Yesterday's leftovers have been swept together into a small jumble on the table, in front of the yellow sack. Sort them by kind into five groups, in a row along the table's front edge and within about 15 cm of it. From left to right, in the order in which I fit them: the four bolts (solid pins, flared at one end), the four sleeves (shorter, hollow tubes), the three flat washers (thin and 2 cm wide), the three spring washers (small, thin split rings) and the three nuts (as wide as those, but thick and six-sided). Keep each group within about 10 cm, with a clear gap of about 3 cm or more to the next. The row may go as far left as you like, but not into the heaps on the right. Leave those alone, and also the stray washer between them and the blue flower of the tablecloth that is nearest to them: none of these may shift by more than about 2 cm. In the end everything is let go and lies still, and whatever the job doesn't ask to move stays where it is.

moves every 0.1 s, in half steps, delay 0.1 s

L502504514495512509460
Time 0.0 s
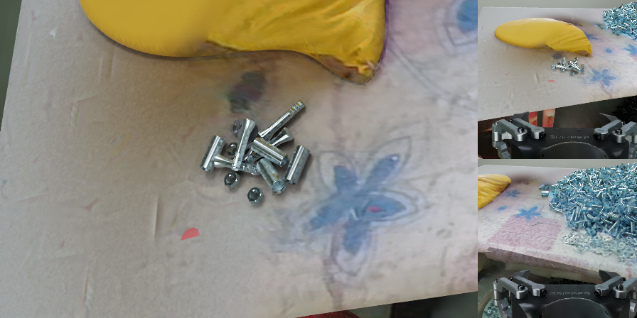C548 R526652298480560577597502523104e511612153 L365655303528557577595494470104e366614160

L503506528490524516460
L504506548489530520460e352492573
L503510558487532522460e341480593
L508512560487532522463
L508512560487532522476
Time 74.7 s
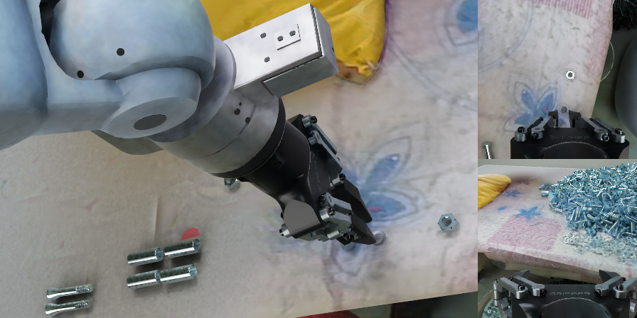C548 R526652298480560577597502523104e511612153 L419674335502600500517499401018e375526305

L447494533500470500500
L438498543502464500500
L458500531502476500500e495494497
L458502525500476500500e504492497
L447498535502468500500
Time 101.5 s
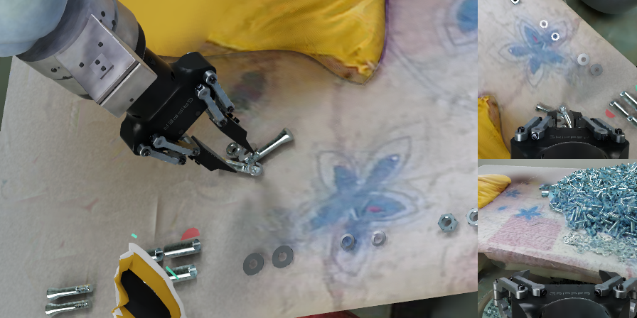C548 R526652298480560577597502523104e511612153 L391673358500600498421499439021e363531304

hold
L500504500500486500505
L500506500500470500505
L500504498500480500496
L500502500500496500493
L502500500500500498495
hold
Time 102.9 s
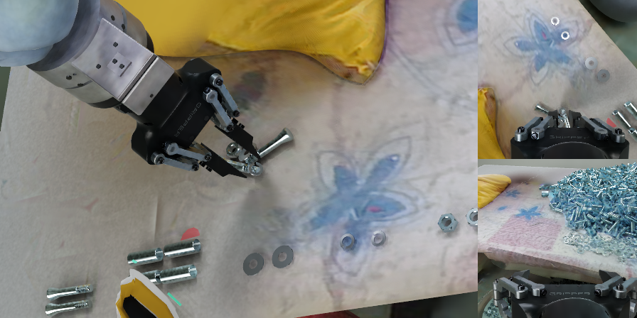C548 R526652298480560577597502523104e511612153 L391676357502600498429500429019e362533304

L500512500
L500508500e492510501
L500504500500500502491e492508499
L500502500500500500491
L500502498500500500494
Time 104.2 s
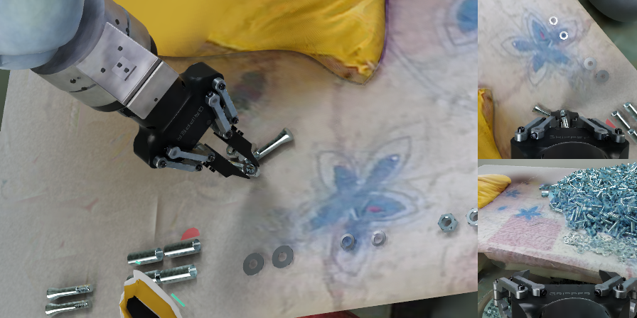C548 R526652298480560577597502523104e511612153 L391675357501600498429499429012e361534304

L503488504
L500498500
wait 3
L522500484500496500500
L546500470500494500500
L562498459500494500500
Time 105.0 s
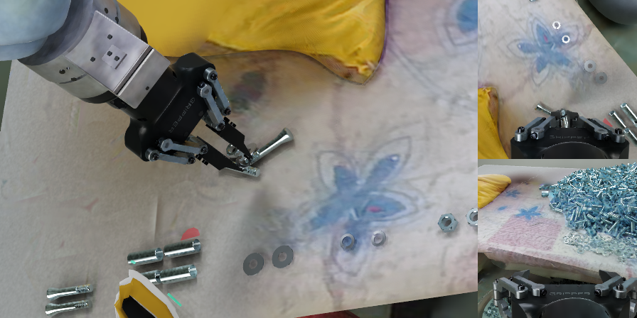C548 R526652298480560577597502523104e511612153 L393673356501600498431499427012e361531303

L566496459500492500500
L553498463500494500500
L555498465500494500500e500504502
L559498462500492500500e498508502
L557502462500494498500
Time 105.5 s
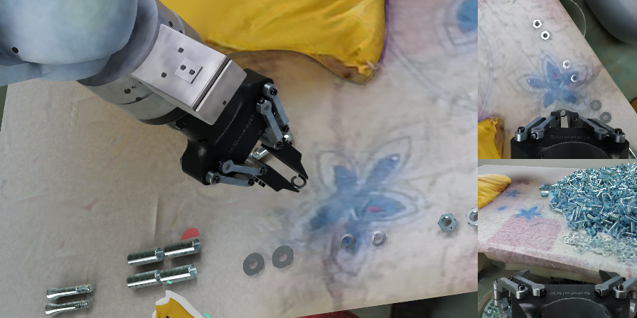C548 R526652298480560577597502523104e511612153 L407672347500600499437499422012e364530304

L543508467500496498500
L538512472500496500500
L523524480
L511534492e496534511
L500528498e487532508
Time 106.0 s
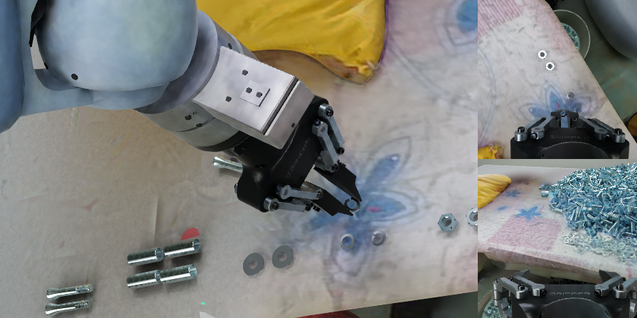C548 R526652298480560577597502523104e511612153 L416675341501600499440500420012e366532305

L500516498
L500504500500500498505
L500502502500500500505
L500500502
L500498502
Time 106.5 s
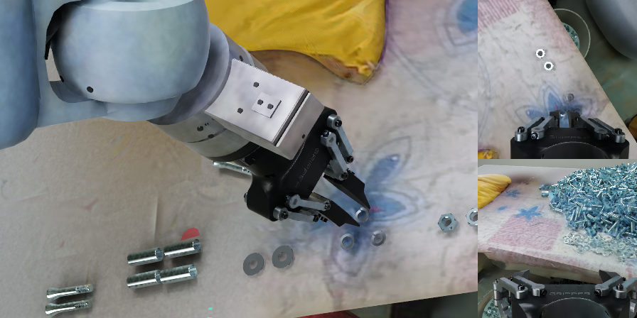C548 R526652298480560577597502523104e511612153 L416678340501600499441500420015e364536306

L500484500e485498494
L500470500e480490491
L486472512500498498495
L466480526502496500495
L446492539502492502500
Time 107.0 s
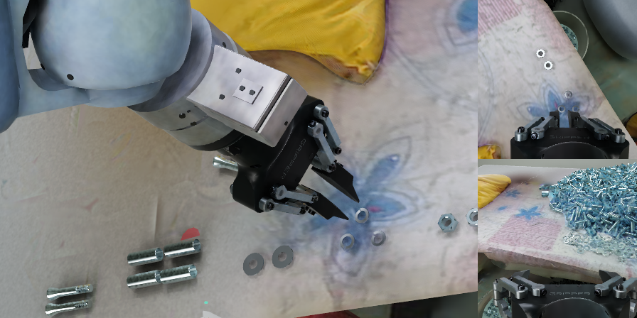C548 R526652298480560577597502523104e511612153 L414674341502600498441499419014e361535305

L438498541500492500500
L447500535500494500500
L445500535502492502500
L443500538500492502500
L446502531500494502500
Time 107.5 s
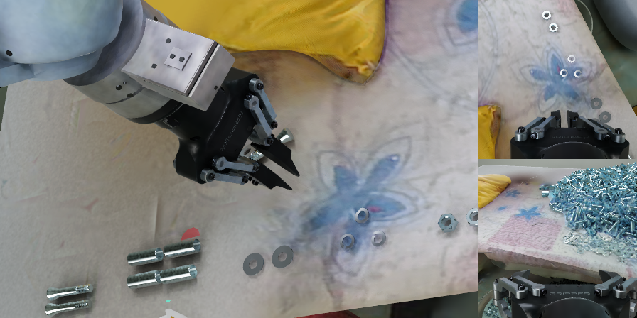C548 R526652298480560577597502523104e511612153 L402673350502600499446500416012e356536303

L454502530502494502500e479512493
L459502523500494500500
L465502522
L471500521500496500500
L474502514
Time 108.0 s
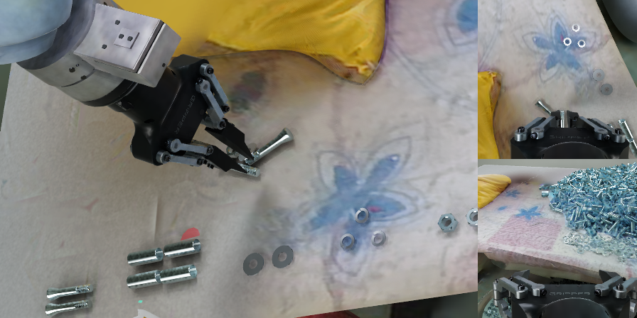C548 R526652298480560577597502523104e511612153 L392673357502600499450500413012e351538302

L478502512
L483502509500498502500
L485502508
L485502507
L485502505500498500500
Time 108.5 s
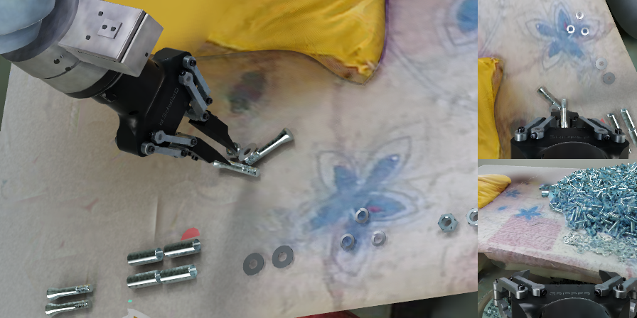C548 R526652298480560577597502523104e511612153 L388673359501600499451500413012e351539301

L485502507
L487502504
L492502501
L494502501
L496502501
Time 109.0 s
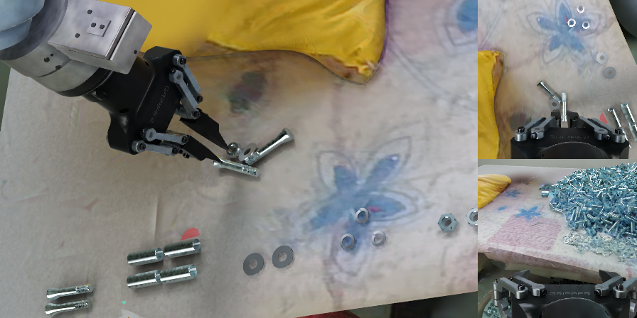C548 R526652298480560577597502523104e511612153 L386673361502600499452500412012e350539301

L496502499
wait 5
L498514500
L494528499
L496528499
L498520500
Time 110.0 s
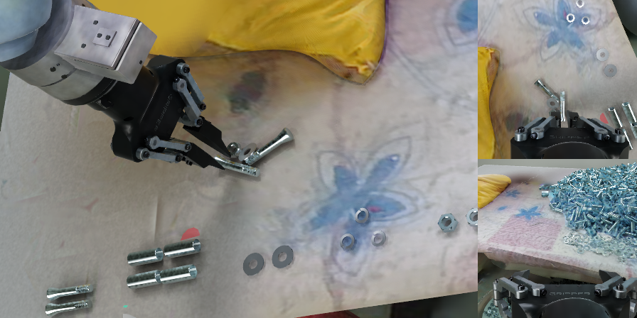C548 R526652298480560577597502523104e511612153 L384676360502600499452500412012e350541302

L501510504
L502508502
L502504502500500500495
L502500502500500500495
hold
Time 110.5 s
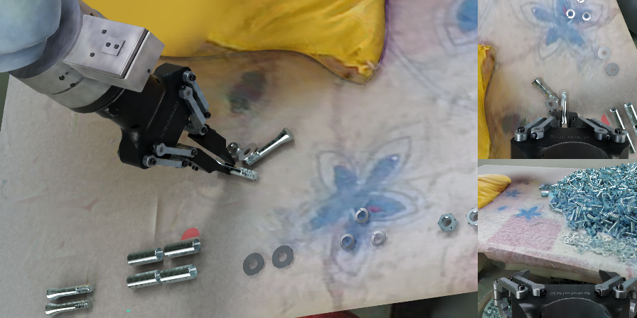C548 R526652298480560577597502523104e511612153 L384679360501600499453500412008e350542302

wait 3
L502494502
L502486502
L502468500
L500454502
L499468504
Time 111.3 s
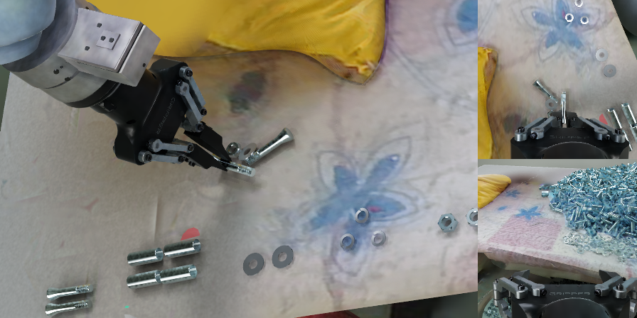C548 R526652298480560577597502523104e511612153 L384675360501600498452499412008e350541302

L499488504
L500498498
hold
hold
hold
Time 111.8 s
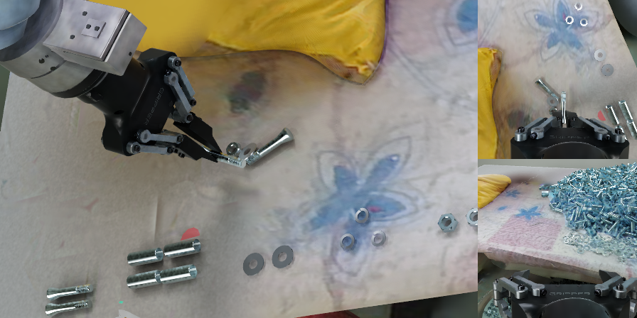C548 R526652298480560577597502523104e511612153 L384673360501600499452500412008e349539300

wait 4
L472498490500492500500
L444498481500484500500
L451500484500486500500
L455502483500488500500
L444500479500484500500
L427502475500480502500
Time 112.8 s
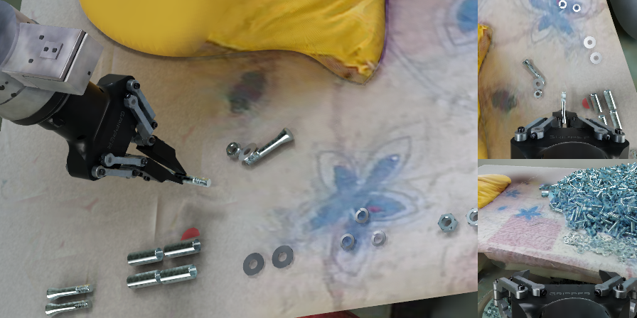C548 R526652298480560577597502523104e511612153 L373672356502600499463500407008e342538296

L455502483500488500500
L459500482500488500500
L444500481500484500500
L427502475500482500500
L455502483500488500500
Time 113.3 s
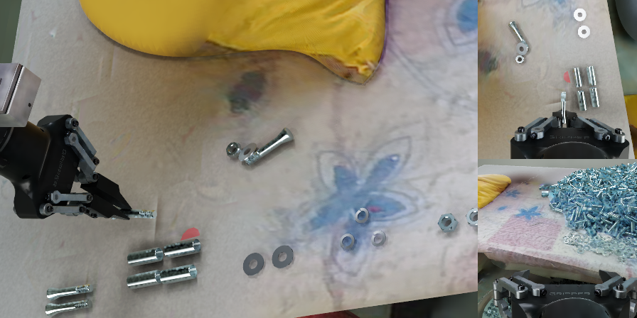C548 R526652298480560577597502523104e511612153 L359672351502600499477500403008e333537289

L455500485500488500500
L444498481500484500500
L425500474500480502500
L455502483500488500500e471510472
L466506487500492500500e476514478
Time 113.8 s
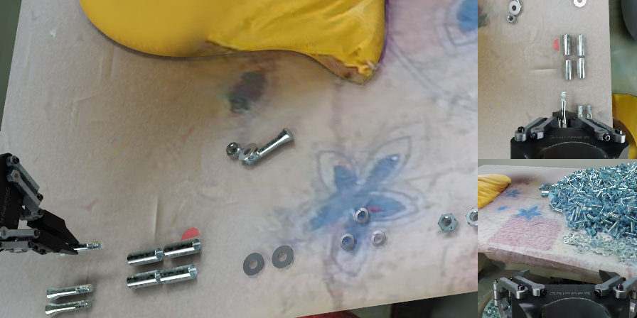C548 R526652298480560577597502523104e511612153 L345672346502600500490500400008e325538281

L462510488500490500500
L470524489498492500500
L487536494
L497530496
L500516500
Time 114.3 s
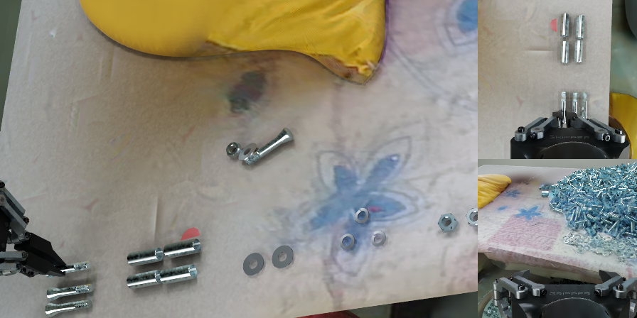C548 R526652298480560577597502523104e511612153 L339677344502600499496499400008e322541279

L500506502502500500505
L502504502502500500505
L502500500
hold
L500484500
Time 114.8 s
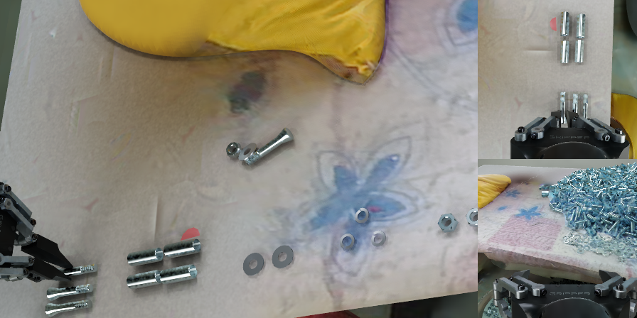C548 R526652298480560577597502523104e511612153 L339678344502600500496500400011e322542279

L500470500
L520472513500504502509
L542484520500506502509
L563492526500508500506
L567500526498508500500
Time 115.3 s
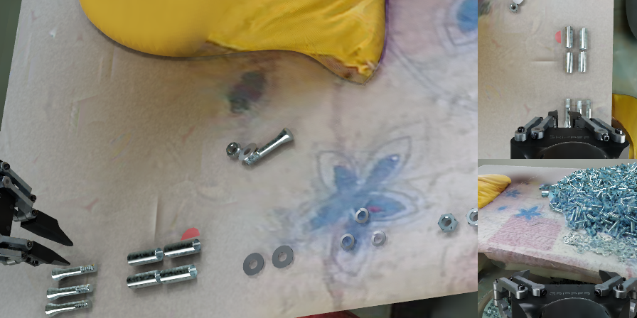C548 R526652298480560577597502523104e511612153 L344673347502600500494500400019e324539281

L558504523498506500500
L557502525500506500500
L561502527500508500500
L559502527500508500500
L559502527500506500500
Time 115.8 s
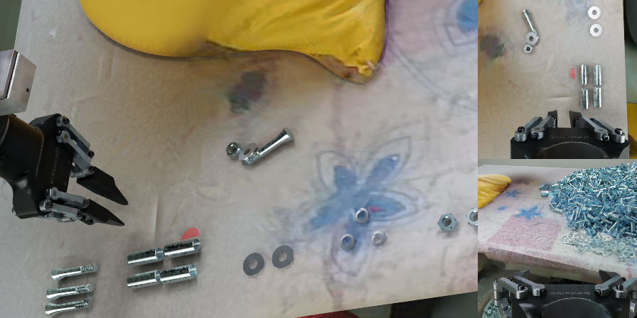C548 R526652298480560577597502523104e511612153 L360673354502600500488500401020e333539289

L561504527500506500500
L559502525500508500500e531514527
L552502522500506500500
L548502521500504500500
L543502517500504500500
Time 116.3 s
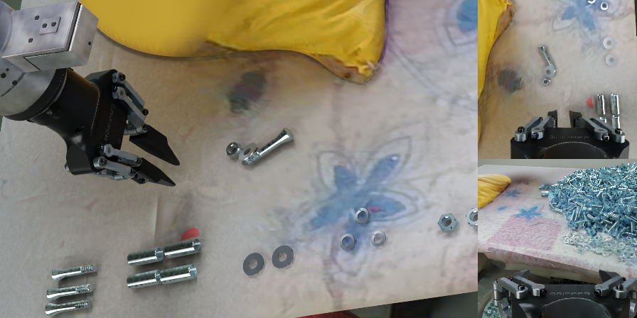C548 R526652298480560577597502523104e511612153 L374673360502600500483500402020e340542296

L533502515500504500500
L526504512
L522504509500504500500
L517502507
L515502506
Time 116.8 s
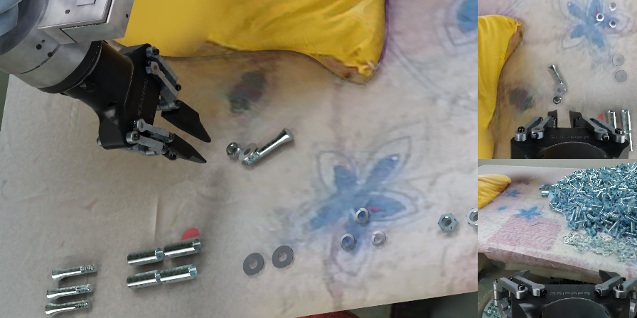C548 R526652298480560577597502523104e511612153 L381673363502600500480500402020e346543300

L515502506
L513502504
L513502504498502502500
L513502504
L511502502
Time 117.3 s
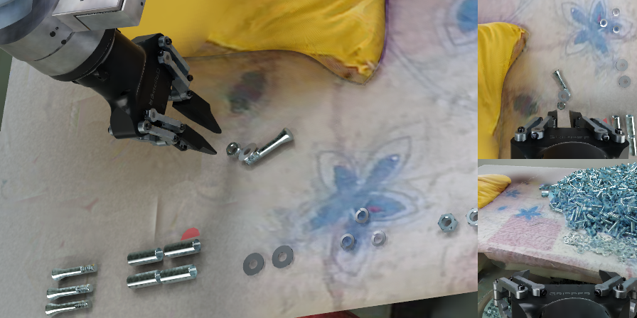C548 R526652298480560577597502523104e511612153 L384673364501600499479500402020e348543301

L502504502
L502504500
hold
hold
hold
hold
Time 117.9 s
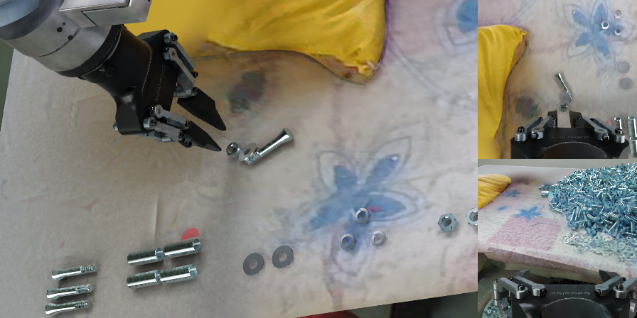C548 R526652298480560577597502523104e511612153 L385673365501600499479500402020e349544302

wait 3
L500512500
L500526500500498498500
L500528498
L498520500
L500512502
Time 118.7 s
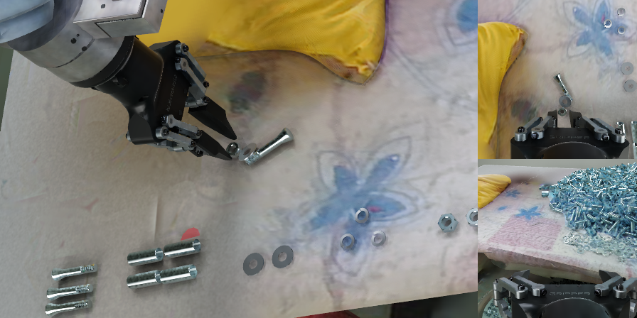C548 R526652298480560577597502523104e511612153 L385677364502600499479499402020e350546303

L500508502
L500504500500500500489
L500500502502500500489
L500500502502500500493
hold
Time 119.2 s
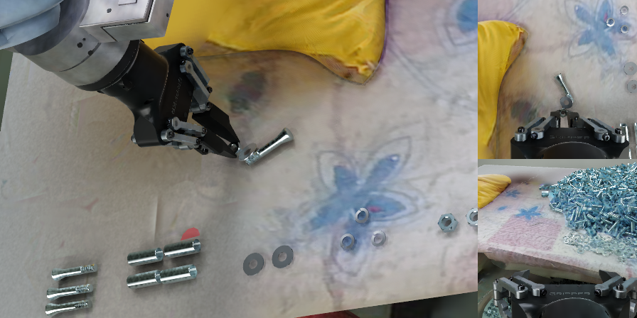C548 R526652298480560577597502523104e511612153 L385678365502600499479500402013e350547303

hold
hold
L498492500
L498486498
L498470500
L498456502
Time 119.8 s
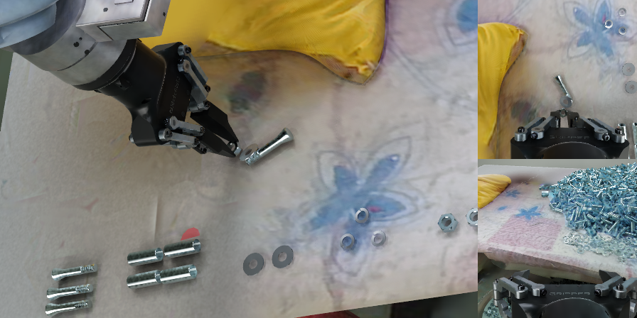C548 R526652298480560577597502523104e511612153 L386677364502600499479500402013e349546303

L499468504
L499488504
hold
hold
L526500486498506502500
L552500473498510502500
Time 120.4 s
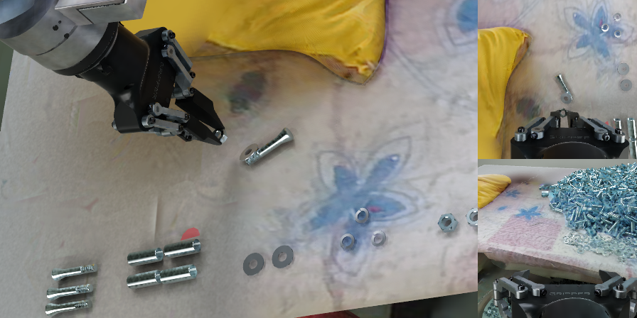C548 R526652298480560577597502523104e511612153 L386672364502600500479500402013e349543302

L547500478500510500500
L547498480502510498500
L555498477502510500500
L570498468500514500500
L574496468500516500500
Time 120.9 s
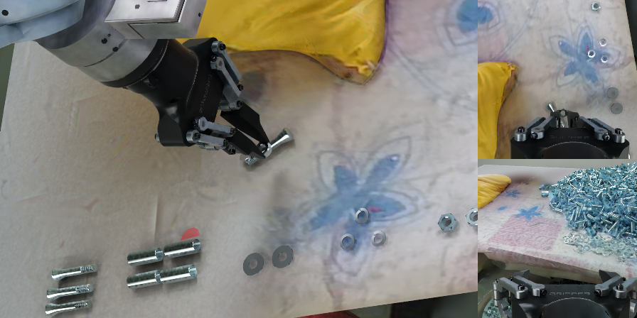C548 R526652298480560577597502523104e511612153 L399673358501600499471500404013e353541303

L570498470500514500500
L570498470500514500500
L570498470500514500500
L570498468500514500500
L570498468500512498500
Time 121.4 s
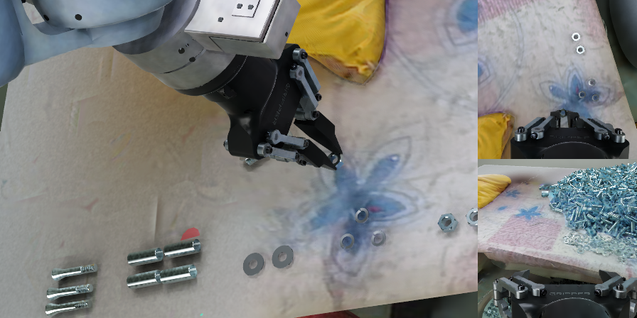C548 R526652298480560577597502523104e511612153 L416672350501600499459499409013e361540306

L569500466500512498500
L569502466500514500500
L571502464500514500500
L562506470500512500500
L552512473500510500500
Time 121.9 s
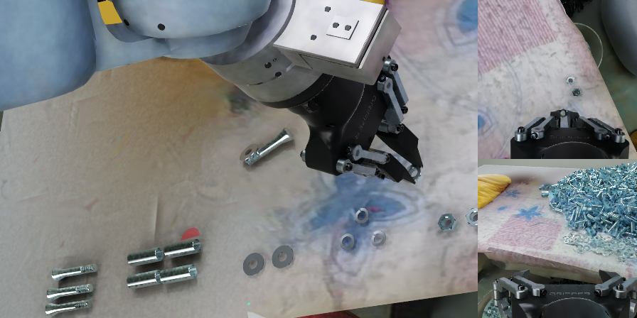C548 R526652298480560577597502523104e511612153 L432672342501600499450500414013e370541309

L528524485e512530510
L511534494e499538508
L502528498
L500516500
L501506504500500500505
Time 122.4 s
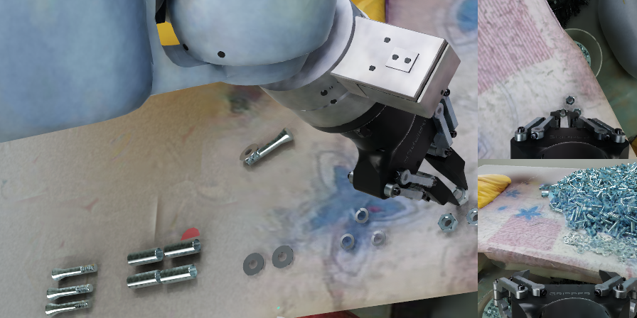C548 R526652298480560577597502523104e511612153 L437678339501600499447499415013e373546311

L502502502500500500505
hold
L502498500
L502484500
L502470500
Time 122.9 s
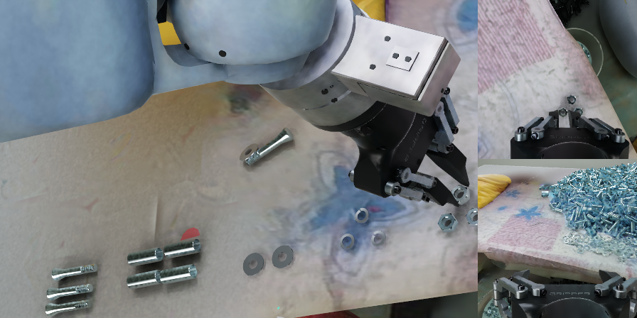C548 R526652298480560577597502523104e511612153 L437678339501600498447499415017e372546311

L480468513502506500511
L456476525500510500511
L436490533500510500508e453496487
L433496537502510500500e451502488
L440500530500510500500
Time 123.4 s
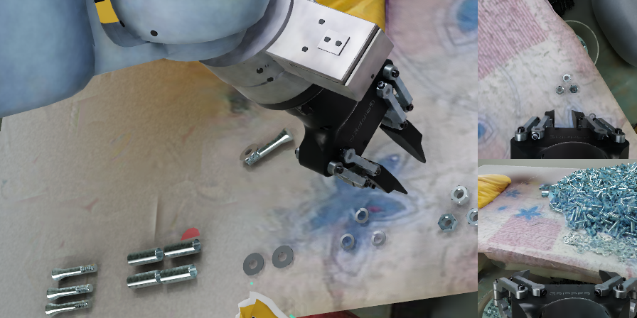C548 R526652298480560577597502523104e511612153 L428673344501600499440500420027e366542308

L438500528500512500500
L432498533500512500500
L434498533500510502500
L437498535502510502500
L435498535502512500500
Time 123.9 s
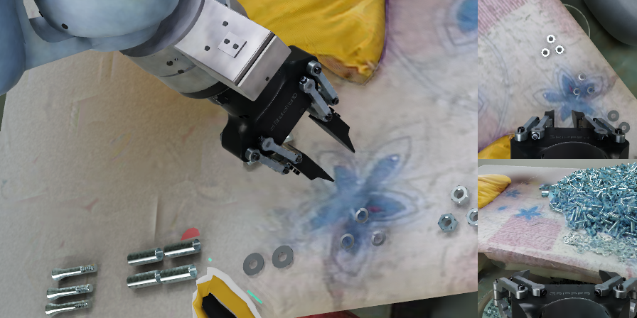C548 R526652298480560577597502523104e511612153 L413673351501600498431499427028e358542306

L434498533500510500500
L440498532500508502500
L448498529502508502500
L453500524502508500500e478508491
L463500520500506500500e481508493
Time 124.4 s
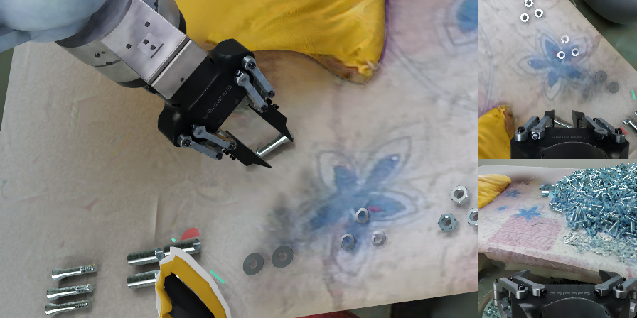C548 R526652298480560577597502523104e511612153 L399673358501600498424499435028e353542304

L472500515500504500500
L480500513
L482500511500502500500
L485500508
L485502507500502500500
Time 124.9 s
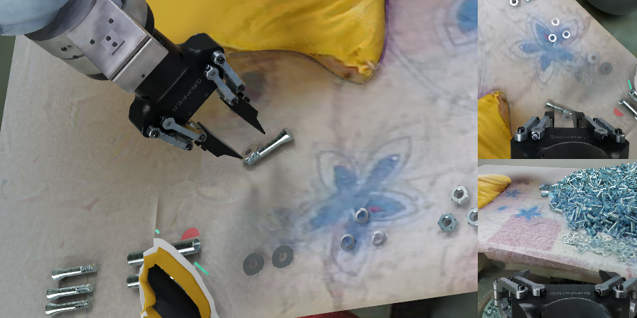C548 R526652298480560577597502523104e511612153 L393672361501600498422500437028e350543303

L485502505
L485502507500502500500
L487502506
L489502506500502500500
L494502501
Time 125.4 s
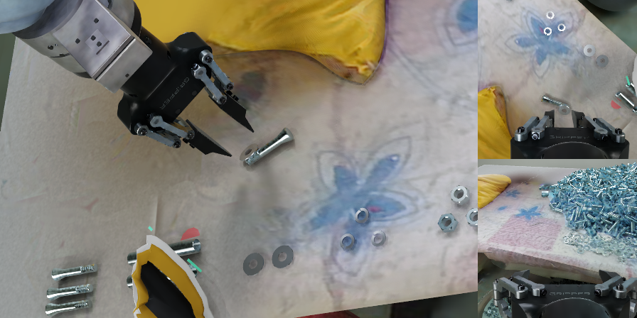C548 R526652298480560577597502523104e511612153 L390672362501600498421500439028e349544302

hold
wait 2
L496514501
L496528499
L495528497
L500522498
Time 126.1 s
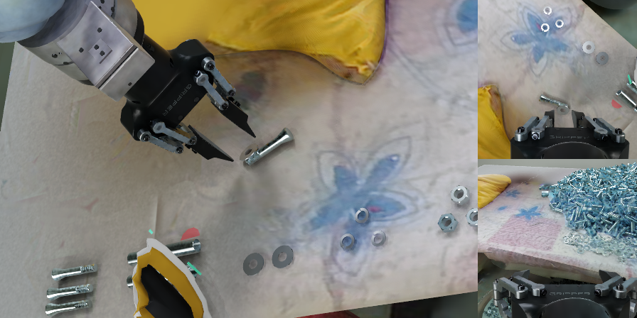C548 R526652298480560577597502523104e511612153 L389675362501600498421500439028e349545303

L503512504
L500508502
L500504502502500502488
L502502500502500502488
L504500497500502500492
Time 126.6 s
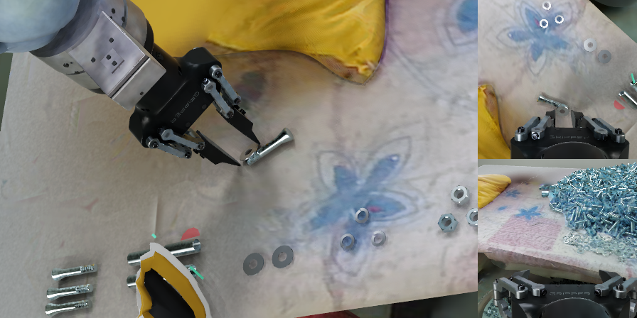C548 R526652298480560577597502523104e511612153 L389678363501600499421500439023e350547303

hold
hold
hold
L500492502500500500506
L500486502
L500468502
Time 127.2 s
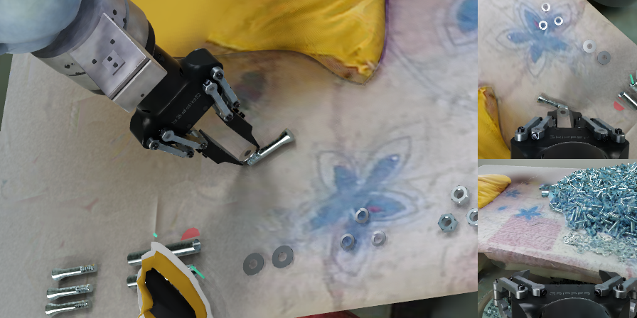C548 R526652298480560577597502523104e511612153 L389678362501600499420500439020e350546303

L502456500
L500468502
L502488502
hold
hold
